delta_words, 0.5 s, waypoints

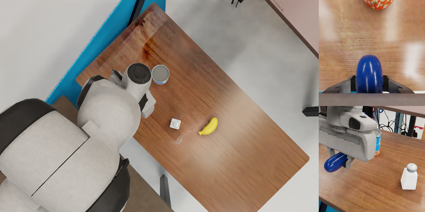R -120 965 76, -22 96 -19, 69 2 -73, 40. Camera 1015, 0 100 5, 100 0 0

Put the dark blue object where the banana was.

R left 3 down 24 away 3 tipnear 1 close 5
